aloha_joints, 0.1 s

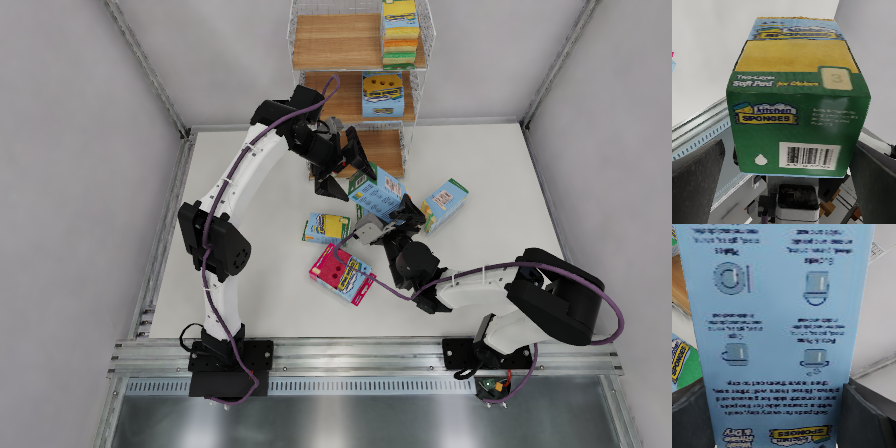R joints 58 83 23 67 45 -56, 296 -90 211, 97 23 8, 9 -65 75, 68. L joints -28 115 123 -73 42 -44, 314 -6 275, -3 -73 -68, 13 -68 72, 85. Camera -158 15 939, 49 3 -87, 0 -100 -4
[-0.491, 2.002, 2.146, -1.275, 0.728, -0.762, 0.98, 1.012, 1.443, 0.409, 1.173, 0.783, -0.977, 0.79]

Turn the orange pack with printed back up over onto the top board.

[-0.504, 1.968, 2.087, -1.182, 0.714, -0.788, 1.00, 1.012, 1.443, 0.409, 1.173, 0.783, -0.977, 0.32]
